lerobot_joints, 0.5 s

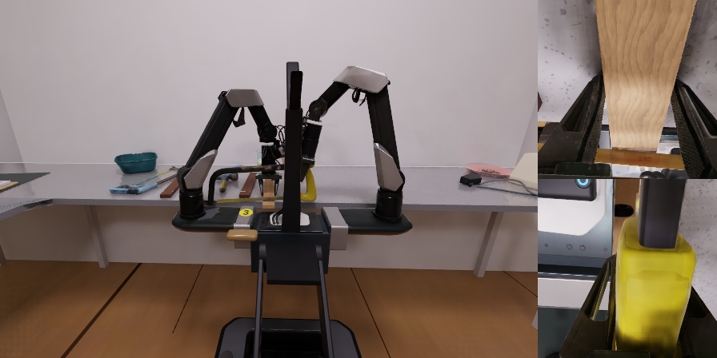R joints 70 103 -59 33 -2 -22, 97 -50 112, -1 19 -98, 100 4 -1, 25. L joints -55 121 -62 29 2 -57, 175 74 17, -7 -2 -100, 3 -100 1, 45. Camera -787 40 389, 95 3 -31, 4 -100 0
{"right_j1.pos": 69.6, "right_j2.pos": 103.4, "right_j3.pos": -59.1, "right_j4.pos": 33.1, "right_j5.pos": -1.5, "right_j6.pos": -22.3, "right_grip.pos": 28, "left_j1.pos": -54.6, "left_j2.pos": 121.1, "left_j3.pos": -62.1, "left_j4.pos": 29.1, "left_j5.pos": 2.1, "left_j6.pos": -56.7, "left_grip.pos": 51}

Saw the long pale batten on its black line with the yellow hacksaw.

{"right_j1.pos": 63.8, "right_j2.pos": 93.9, "right_j3.pos": -47.3, "right_j4.pos": 30.0, "right_j5.pos": 0.0, "right_j6.pos": -28.1, "right_grip.pos": 20, "left_j1.pos": -54.6, "left_j2.pos": 121.1, "left_j3.pos": -62.1, "left_j4.pos": 29.1, "left_j5.pos": 2.1, "left_j6.pos": -56.8, "left_grip.pos": 0}
